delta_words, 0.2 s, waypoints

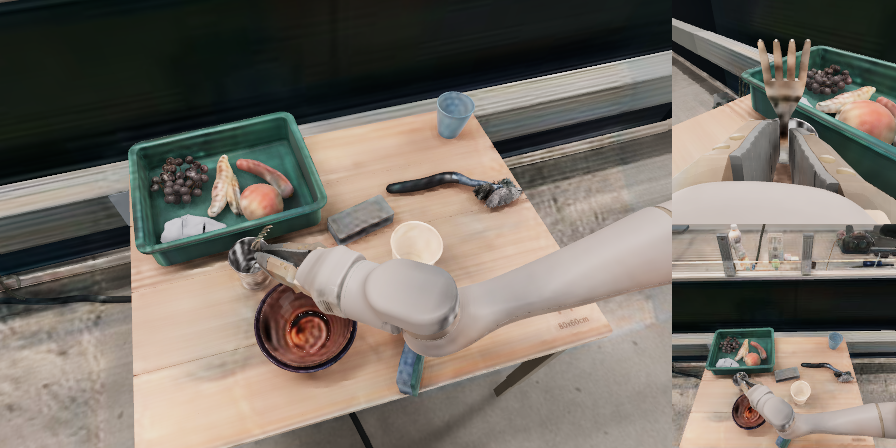R -113 620 354, -83 32 45, 48 -1 88, 8. Camera 736, 0 83 56, 100 0 0

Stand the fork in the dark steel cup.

R right 2 down 7 near 1 tipnear 1 open 13
